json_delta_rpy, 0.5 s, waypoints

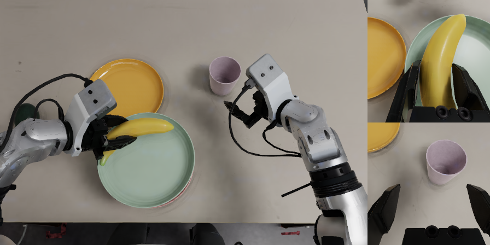R 388 -150 125, 62 53 -58, 69 -72 8, 81. L 278 78 148, 35 -66 -66, -85 -52 7, 37. Camera 89 -42 685, 37 2 -93, 6 -100 0

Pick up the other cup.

{"right": {"position": {"x": 26.0, "y": -2.1, "z": -18.5}, "rotation": {"roll": -1.5, "pitch": 8.9, "yaw": -12.5}, "grip": 1.00}, "left": {"position": {"x": -0.1, "y": -1.6, "z": -0.1}, "rotation": {"roll": 0.0, "pitch": 0.1, "yaw": -0.1}, "grip": 0.27}}
